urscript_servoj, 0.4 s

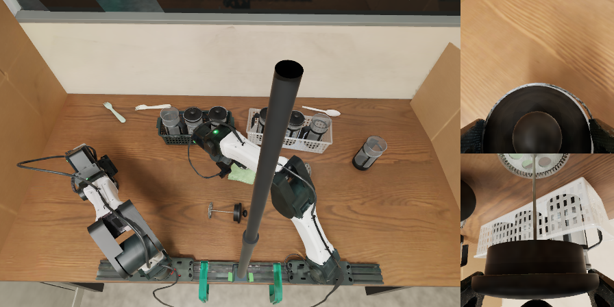R joints 48 128 114 -78 47 -83, 380 -18 156, 52 -51 -68, 74 68 5, 71. L joints 39 78 46 -12 1 0, 286 495 145, 55 46 -70, 65 -76 1, 71. Camera -153 43 979, 53 0 -85, 2 -100 1
servoj([0.8388, 2.2256, 1.9861, -1.3658, 0.8139, -1.4450]) # right
rq_move(58) # right
servoj([0.6882, 1.3642, 0.7959, -0.2037, 0.0188, 0.0028]) # left
rq_move(56) # left

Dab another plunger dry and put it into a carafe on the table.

rq_move(171) # right
servoj([0.6893, 1.3106, 0.8634, -0.3261, 0.0184, 0.0037]) # left
rq_move(0) # left
